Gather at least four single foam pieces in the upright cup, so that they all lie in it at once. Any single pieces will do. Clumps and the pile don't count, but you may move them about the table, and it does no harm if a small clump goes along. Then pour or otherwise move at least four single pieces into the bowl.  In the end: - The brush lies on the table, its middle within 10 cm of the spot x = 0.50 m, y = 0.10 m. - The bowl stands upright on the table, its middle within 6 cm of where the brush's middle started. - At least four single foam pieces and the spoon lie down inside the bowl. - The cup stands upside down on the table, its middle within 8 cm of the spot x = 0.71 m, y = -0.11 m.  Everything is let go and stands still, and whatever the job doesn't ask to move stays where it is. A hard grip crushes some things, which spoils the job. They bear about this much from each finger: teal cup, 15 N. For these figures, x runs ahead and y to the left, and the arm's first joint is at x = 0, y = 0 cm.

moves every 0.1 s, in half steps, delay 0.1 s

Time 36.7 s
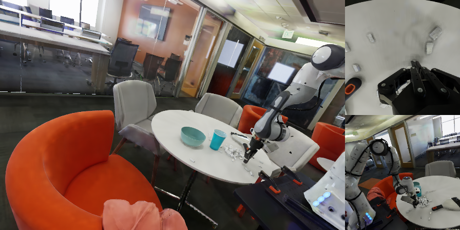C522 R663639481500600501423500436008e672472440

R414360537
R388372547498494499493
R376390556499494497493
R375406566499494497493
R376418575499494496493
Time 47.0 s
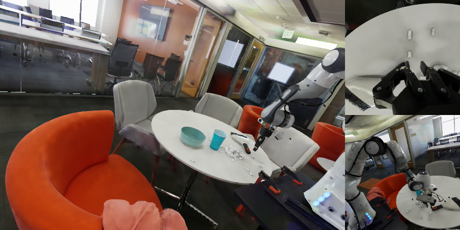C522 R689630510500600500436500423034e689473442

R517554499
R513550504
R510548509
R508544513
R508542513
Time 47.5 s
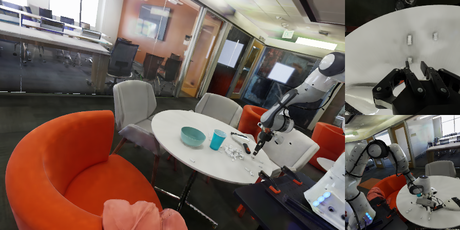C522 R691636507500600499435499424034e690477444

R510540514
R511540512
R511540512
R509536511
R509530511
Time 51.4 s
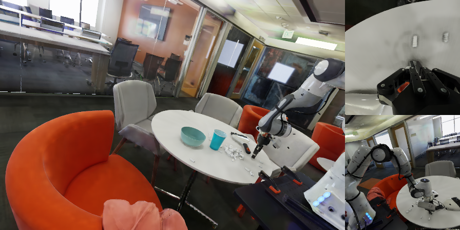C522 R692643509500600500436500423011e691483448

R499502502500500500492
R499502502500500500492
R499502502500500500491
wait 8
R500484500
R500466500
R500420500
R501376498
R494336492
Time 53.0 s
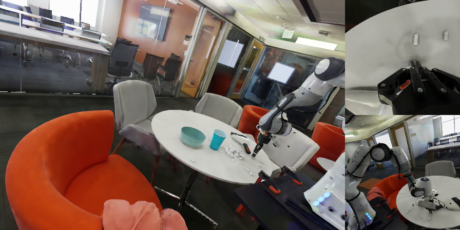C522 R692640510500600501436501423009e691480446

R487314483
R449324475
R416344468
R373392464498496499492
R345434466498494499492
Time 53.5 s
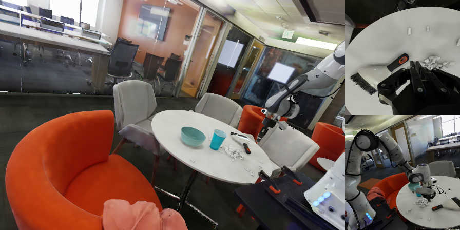C522 R685611512500600501436500423009e688462433

R332468468498494499492
R330486474498494499492
R334492479499494497492
R339492485499494497492
R338490493
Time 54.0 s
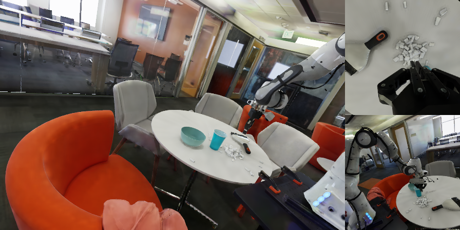C522 R653604508499600501440500420009e677458428

R336492499498496499492
R343516503498496499492
R349538505498494499492
R398584509
R442618510
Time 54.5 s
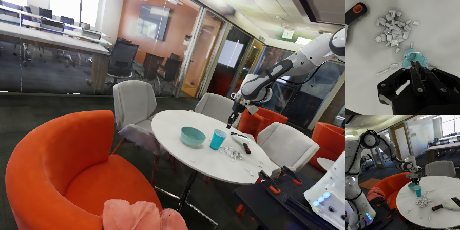C522 R623603505499600501442500418009e666461428

R479616514
R496600520
R498568520
R495542522
R494522519
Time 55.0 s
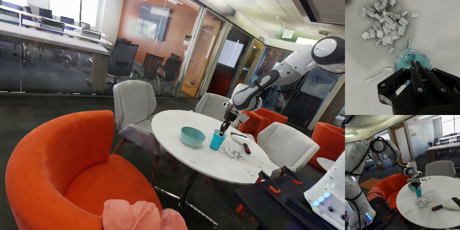C522 R619620505500600498443498418009e661471435

R492512516
R496508513
R496508511
R497510509
R497510509
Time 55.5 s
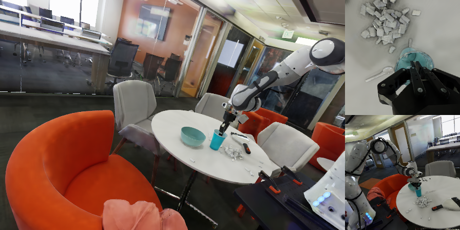C522 R619620506500600498443498418009e661472436

R497510509
R496508505
R497506503
hold
hold
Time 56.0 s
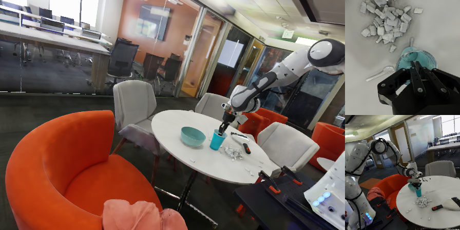C522 R618622507500600500443500418009e660473437

hold
hold
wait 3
R501498498500502500514
R501498498500502500513
R501498498500500500512
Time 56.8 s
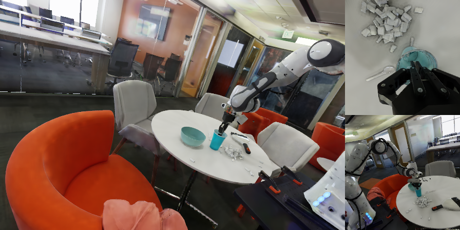C522 R618622507500600500443500418014e660473437

hold
hold
hold
hold
hold
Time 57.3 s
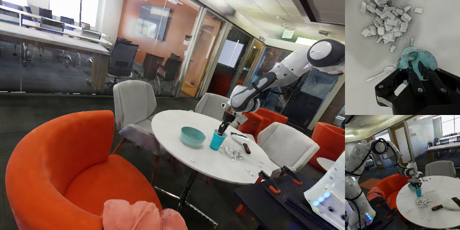C522 R618622507500600500443500418021e660473436

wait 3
R501482498
R501464498
R489424484
R479388468
R449404424496498499500
R423432388496496499500
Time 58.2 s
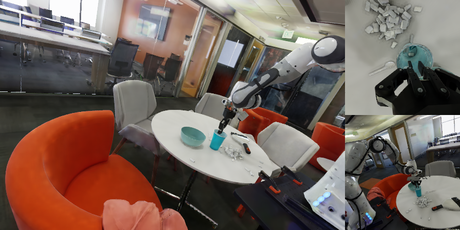C522 R616614507499600502444501417021e659469433

R405478361494496498500
R399514351494496498500
R399534357
R403540367498496499500
R404542376
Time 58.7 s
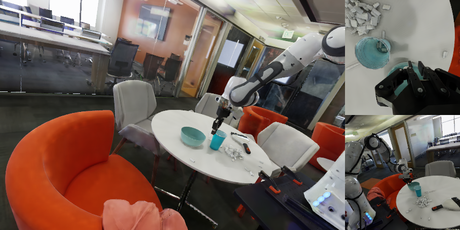C522 R596611483500600500447500416021e652463423

R400546381500496500500
R399548385
R398552388500496500500
R419564412
R438576440
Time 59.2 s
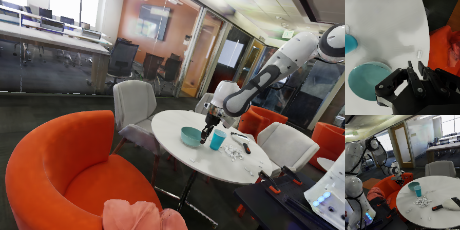C522 R578618459500600499450500414021e642466417

R463572477
R480566502
R491546516
R492528518
R491516514
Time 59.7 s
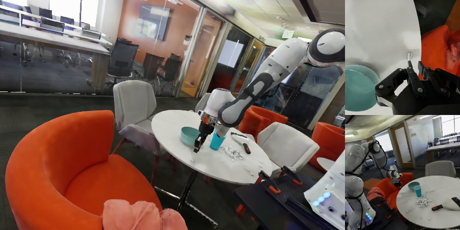C522 R573627452500600499450499413021e635472417

R491510510
R491510508
R492510506
R494510506
R496508505
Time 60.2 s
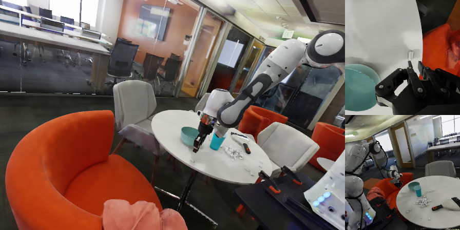C522 R572628453500600500450500414021e634473418

R497506503
hold
hold
hold
R503496499
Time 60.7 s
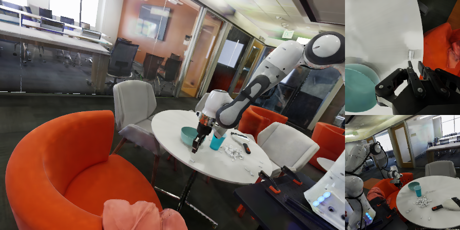C522 R571629454500600500449500414021e634474418

R503498499
R503498499
R503498499
R503498499
R503498499
R503498497
R503498497
R501498496
R501498496
R501498496
R501498496
R501498496
R509520492500498500515
R511540491500498500515
R514552490500498500512
R508548496
R501548503
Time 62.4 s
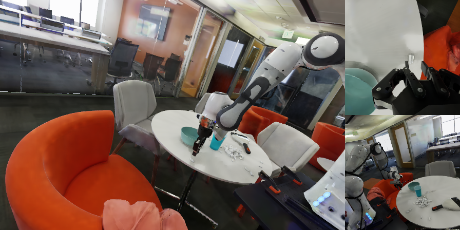C522 R574632452502600499450500413037e633476419

R498544508
R494540513
R491538514505502504500
R491536516505502504500
R491534516
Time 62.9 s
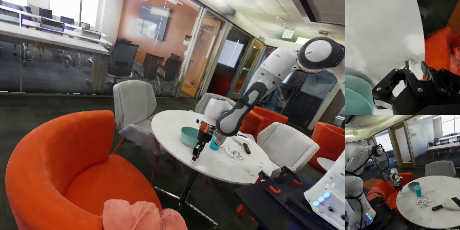C522 R575638450502600498450499413037e631479420

R491534516
R489534515
R489528515
R489522515
R489518515
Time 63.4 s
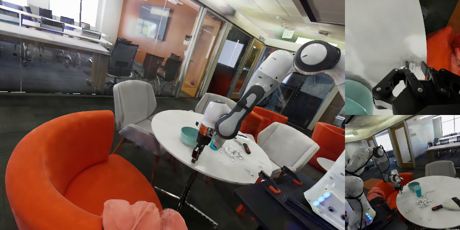C522 R575642450502600498450499413037e630482421

R489514515
R491512514
R493508508
R495504503
hold
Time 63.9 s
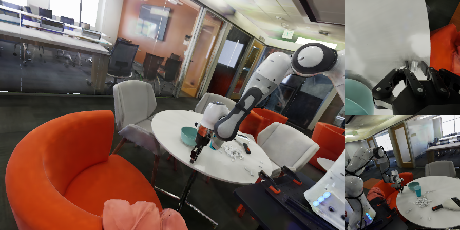C522 R574644452500600500450500414037e629484421

hold
hold
R504498501
hold
hold
hold
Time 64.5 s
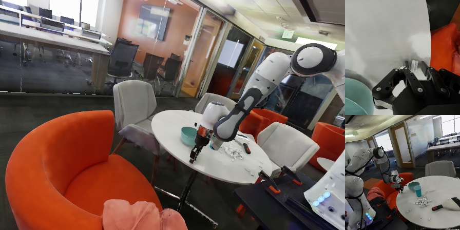C522 R574644453500600500450501414037e628485421

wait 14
R501498496
R501498496500498500464
R501498496500498500464
R501498498500498500467
R500500500500498500477
R498500499500498500487
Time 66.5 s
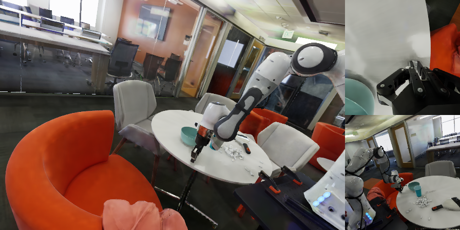C522 R574644452500600500450500414014e629484421

R498500499500498500487
R498500499500498500487
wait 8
R501482503
R501462503
R513418517
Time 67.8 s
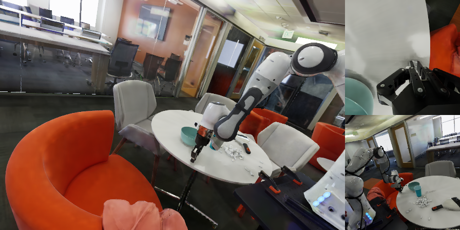C522 R573643452500600500451500413013e630483421

R529378528
R564370563
R593376589
R616398610
R624418616
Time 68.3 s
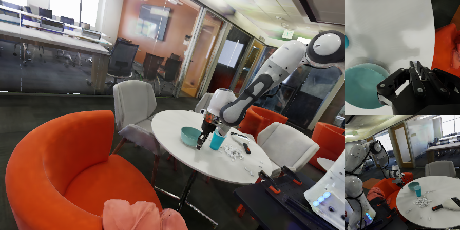C522 R580625464499600502451501413013e639471421

R620432615
R612436613
R607438611
R600436613
R594446617493502502490
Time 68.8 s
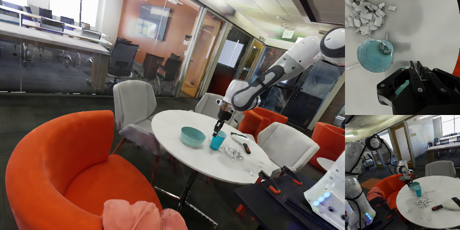C522 R604612489501600502451502413013e656464427

R589456620493502502490
R557520584494502504490
R522580547494502504490
R491604514494502504490
R473606506494502504490
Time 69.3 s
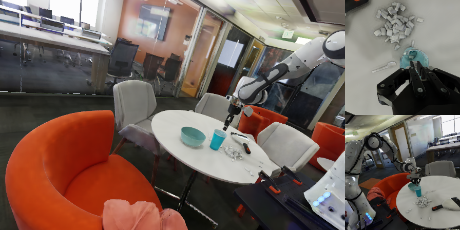C522 R622609506502600501451502413013e665464431

R472580510
R474552517
R477528518
R480516517
R480512515
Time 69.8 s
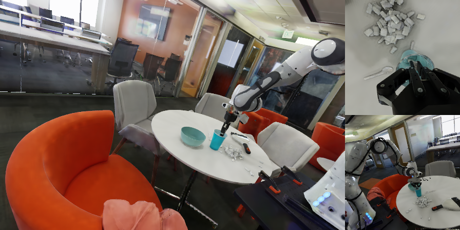C522 R621620505501600499451499413013e663472437

R482512511
R482512511
R485514508
R491512508
R498508506
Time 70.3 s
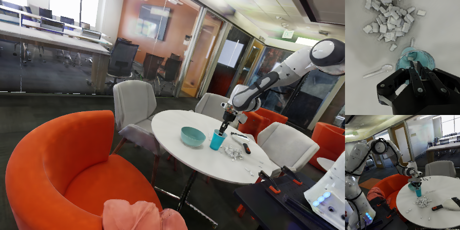C522 R618621506500600499451499413013e662473437

R503504505
R503498503
R502496501
R501496498
R501496496
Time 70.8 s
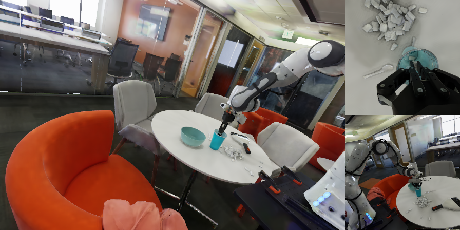C522 R618622507500600499450499413013e661474438

R501496496
R501496496
R503496497
R503496497
R503496497
R501496496
R501496496
R501496496
R501496496
R501496496
R501498496
R501498496
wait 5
R500500500500500500514
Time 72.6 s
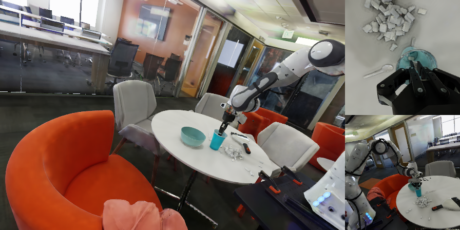C522 R618622507500600499450499413013e661473438

R500500500500500500509
R500500500500500500509
hold
hold
hold
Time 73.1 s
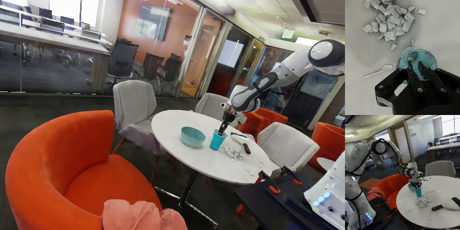C522 R618622507500600499450499413022e661473438

hold
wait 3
R500484500
R500466500
R516428508500502500500
R533394509500506500500
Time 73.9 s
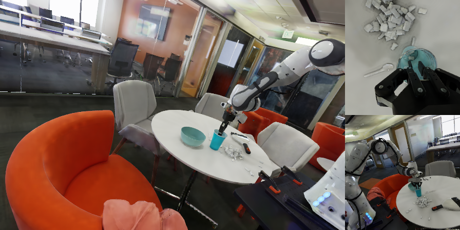C522 R618620508500600500450500413022e662472437

R579414524498532499500
R619446535498556499500
R648496542496570499500
R658534546496574499500
R653556548496576501500
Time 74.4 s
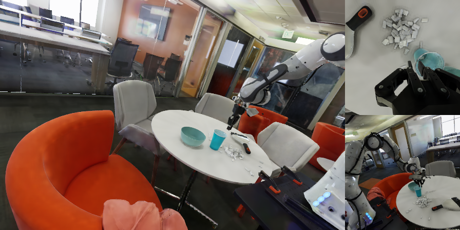C522 R635608515500600501430501428022e668465433

R642564555497576501500
R635570563499576502500
R632574571500576500500
R631576577502574501500
R629576580502572501500
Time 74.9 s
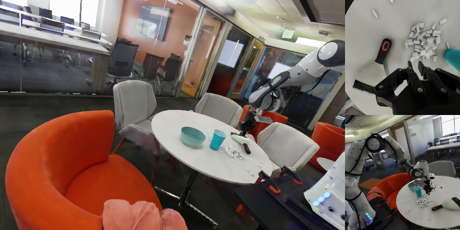C522 R664615522500600499405500468022e675469438

R613570573502564501500
R598566568502556501500
R569554554500542500500
R544546544499532502500
R519536532499520502500
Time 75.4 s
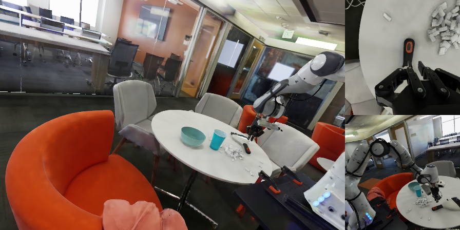C522 R685623531501600500400501502022e680478445

R507528523497514501500
R501522517497508501500
R500520513497506501500
R501520511497506501500
R501520509496506501500
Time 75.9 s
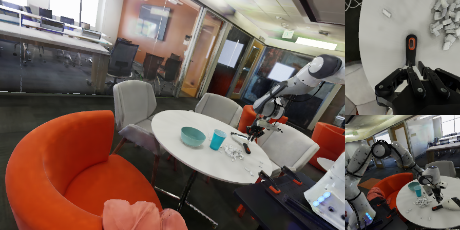C522 R686625534500600501400500507022e681481446

R502520507
R502516507
R503510505
hold
hold
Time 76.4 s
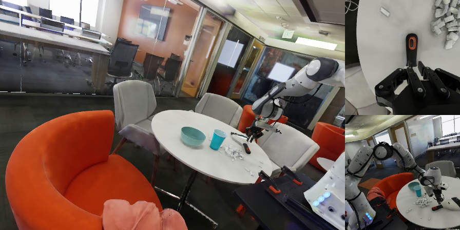C522 R687628535500600499400500509022e681483448

R496494499
R495494496
R497496497
R499496496
R501496496
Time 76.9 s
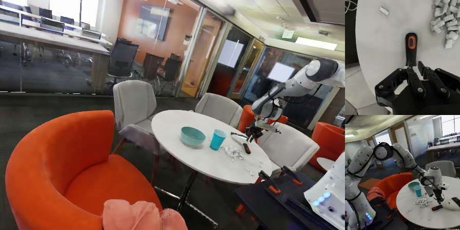C522 R686628535500600499400500509022e681484448

R501496496
R501496496
R501496496
R501496496
R501496496
R501496496
R501496496
R499496496
R499498496
R499498496
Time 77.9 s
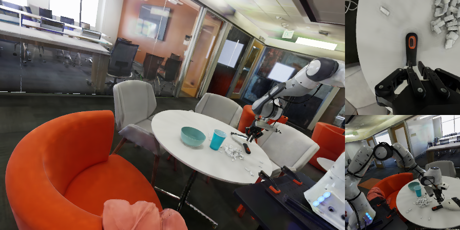C522 R687627535500600499400500509022e681484448

hold
hold
hold
hold
hold
R499506502502500501534
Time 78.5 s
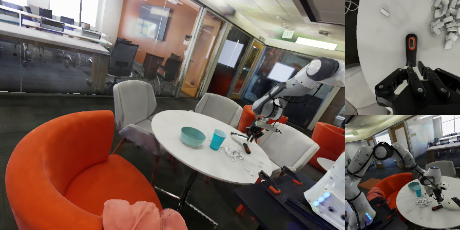C522 R686627534500600499400500509022e681483448

R501512503502500501534
R501518503502500501531
R503524505502500501522
R502528507503498499513
R503532509
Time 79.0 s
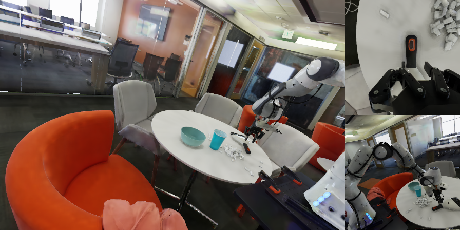C522 R686628533500600499400500509055e682483448

R503536511
R504538514
R503540518
R504540520
R503540522
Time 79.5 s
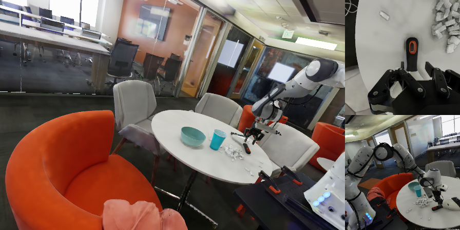C522 R686631532500600498400500509057e682485448

R505542525
R504542527
R504542527
R504542527
R502542526
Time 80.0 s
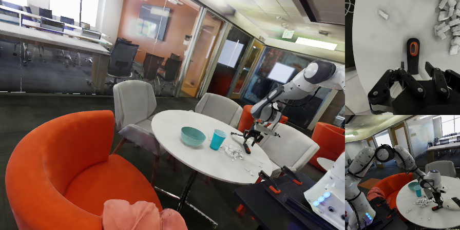C522 R687634532500600497400500509057e682487450

R502542526
R502542526
R504542527
R504542527
R505536525
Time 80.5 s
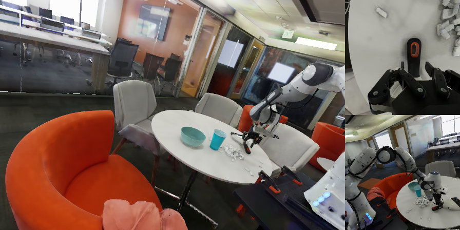C522 R687638532500600497400500509057e682490451

R503530524
R503526524
R503522524
R503522524
R502520520
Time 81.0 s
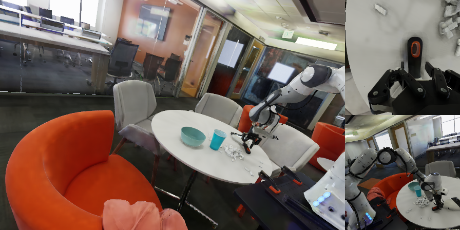C522 R687640533500600498400500509057e682492451

R502516513
R501510509
R501502504
hold
R499494497
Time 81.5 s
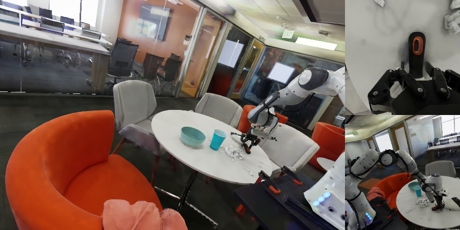C522 R687643535501600500400501509057e682495453

R499494496
R499496496
R499496496
R499496496
R499496496
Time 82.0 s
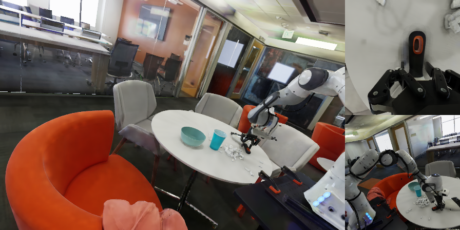C522 R687643536501600500400501508057e682495453

R499496496
R497496495
R497496495
R497496495
R497496495
R497496495
R499496496
R499496496
R499496497
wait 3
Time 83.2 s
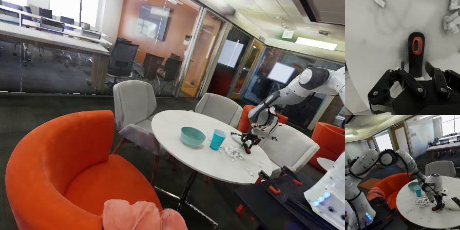C522 R687642535500600500400500508057e682494452

hold
hold
R500502500500500500460
R500502500500500500460
R500502500500500500460
R500502500500500500460
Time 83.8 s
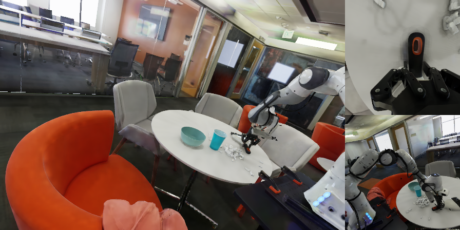C522 R687642535500600500400500508040e682494452

R500502500500500500464
R500502500500500500464
R500502500500500500464
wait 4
R500486500
R500470500
R493428496
